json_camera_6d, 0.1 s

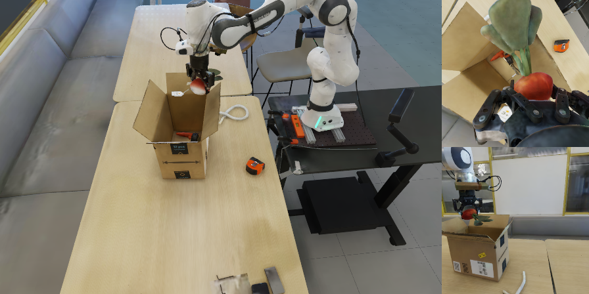R -85 -246 1180, 0 70 71, 74 48 -47, 72. Camera 1104, 0 -67 -74
{"arm": {"position": [-0.085, -0.246, 1.180], "rotation": [0.669, -0.529, 0.523, 0.744, 0.478, -0.467], "gripper": 0.072}}

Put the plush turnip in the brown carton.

{"arm": {"position": [-0.089, -0.248, 1.183], "rotation": [0.673, -0.529, 0.517, 0.740, 0.491, -0.460], "gripper": 0.032}}
